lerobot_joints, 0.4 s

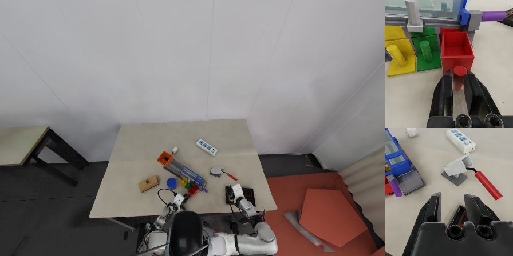R joints -17 -109 52 -21 90 -18 10, 288 -222 132, 79 39 -48, 44 -90 -1, 28. L joints 3 30 -21 -29 -19 30 -12, 263 31 37, 69 -63 -37, -68 -74 -1, 13. Camera -47 -39 1093, 65 4 -76, 3 -100 -3
{"right_j1.pos": -17.0, "right_j2.pos": -109.0, "right_j3.pos": 52.2, "right_j4.pos": -21.4, "right_j5.pos": 90.5, "right_j6.pos": -18.4, "right_j7.pos": 9.9, "right_grip.pos": 34, "left_j1.pos": 3.3, "left_j2.pos": 29.6, "left_j3.pos": -21.4, "left_j4.pos": -29.4, "left_j5.pos": -18.9, "left_j6.pos": 29.8, "left_j7.pos": -11.7, "left_grip.pos": 16}

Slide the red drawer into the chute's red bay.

{"right_j1.pos": -17.0, "right_j2.pos": -109.0, "right_j3.pos": 52.2, "right_j4.pos": -21.4, "right_j5.pos": 90.5, "right_j6.pos": -18.4, "right_j7.pos": 9.9, "right_grip.pos": 35, "left_j1.pos": 1.7, "left_j2.pos": 28.8, "left_j3.pos": -21.8, "left_j4.pos": -26.7, "left_j5.pos": -18.4, "left_j6.pos": 28.9, "left_j7.pos": -11.9, "left_grip.pos": 0}
